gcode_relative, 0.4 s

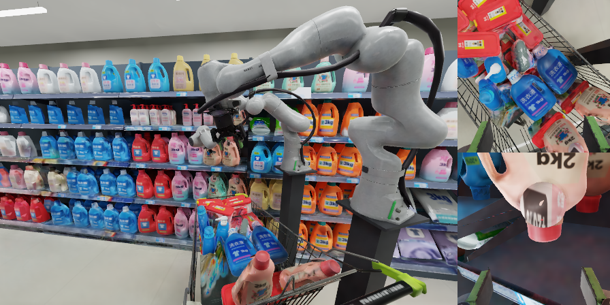R 438 -649 1197, -81 -59 -4, 59 -81 1, 87. L 544 34 1251, -34 -17 -93, -79 59 18, 88. Camera 734 706 1394, -24 -94 -23, -97 25 0

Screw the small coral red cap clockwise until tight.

M2
